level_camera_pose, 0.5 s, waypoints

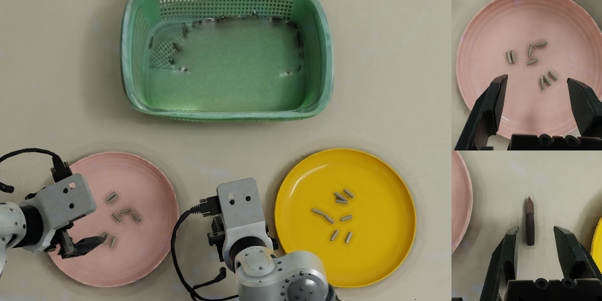R 9 882 180, -18 77 61, 97 5 23, 34. L -183 855 171, 54 81 24, 42 0 -91, 60. Camera 927, 0 95 30, 100 0 0
R502721295482577561597505523034 L454714293554581524542500409060

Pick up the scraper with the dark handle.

R501722295481577561597505525023
